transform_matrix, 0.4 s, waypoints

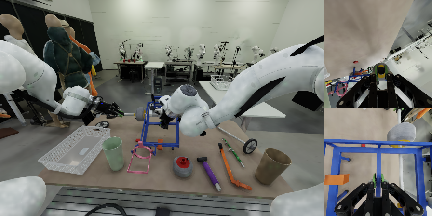R 520 5 125, 44 35 -83, 88 2 48, 16. L 618 299 124, 25 -80 -55, 91 0 41, 23. Camera -102 -27 571, 88 4 -47, 6 -100 1
right matrix: -0.186 0.878 0.441 0.520 0.936 0.022 0.352 0.005 0.299 0.478 -0.826 0.125; gripper: 0.016
left matrix: 0.332 0.911 0.246 0.618 0.600 -0.003 -0.800 0.299 -0.728 0.413 -0.547 0.124; gripper: 0.023

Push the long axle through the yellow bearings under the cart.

right matrix: -0.186 0.877 0.443 0.520 0.936 0.022 0.351 0.005 0.298 0.480 -0.825 0.125; gripper: 0.000
left matrix: 0.335 0.909 0.249 0.618 0.599 -0.001 -0.801 0.291 -0.728 0.417 -0.545 0.125; gripper: 0.000
